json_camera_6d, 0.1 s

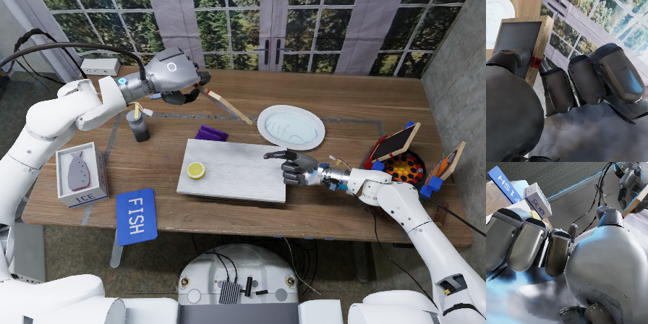R 81 -13 867, -88 -10 -46, 47 -17 -87, 36, tips -57 -137 237, -57 -185 236, -25 -143 134, -4 -144 128, 9 -151 122. L -109 -189 798, 17 -9 98, 53 -83 -16, 8, tips -75 150 218, -74 165 219, -40 140 131, -21 144 128, -4 149 121. Camera 986, 1 -50 -86
{"right": {"position": [0.081, -0.013, 0.867], "rotation": [-0.008, 0.981, -0.192, 0.470, -0.166, -0.867], "gripper": 0.036, "thumb": [-0.057, -0.137, 0.237], "index": [-0.057, -0.185, 0.236], "middle": [-0.025, -0.143, 0.134], "ring": [-0.004, -0.144, 0.128], "little": [0.009, -0.151, 0.122]}, "left": {"position": [-0.109, -0.189, 0.798], "rotation": [-0.831, -0.549, 0.091, 0.532, -0.831, -0.164], "gripper": 0.008, "thumb": [-0.075, 0.150, 0.218], "index": [-0.074, 0.165, 0.219], "middle": [-0.040, 0.140, 0.131], "ring": [-0.021, 0.144, 0.128], "little": [-0.004, 0.149, 0.121]}}

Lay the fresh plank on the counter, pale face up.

{"right": {"position": [0.070, 0.000, 0.846], "rotation": [0.052, 0.968, -0.245, 0.527, -0.235, -0.817], "gripper": 0.036, "thumb": [-0.057, -0.137, 0.237], "index": [-0.057, -0.185, 0.236], "middle": [-0.025, -0.143, 0.134], "ring": [-0.004, -0.144, 0.128], "little": [0.009, -0.151, 0.122]}, "left": {"position": [-0.115, -0.177, 0.778], "rotation": [-0.798, -0.596, 0.090, 0.563, -0.790, -0.242], "gripper": 0.000, "thumb": [-0.075, 0.150, 0.218], "index": [-0.074, 0.164, 0.218], "middle": [-0.040, 0.140, 0.131], "ring": [-0.021, 0.144, 0.128], "little": [-0.004, 0.149, 0.121]}}
